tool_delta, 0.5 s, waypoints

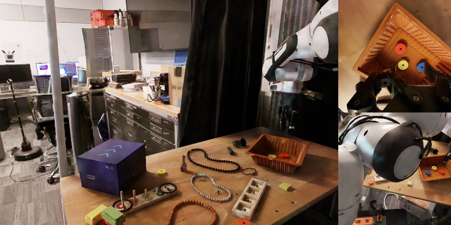R 505 331 927, 0 100 -2, -3 -2 -100, 54. Camera 466, -1 25 97, 100 3 0

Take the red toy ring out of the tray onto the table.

R504490618502500482499
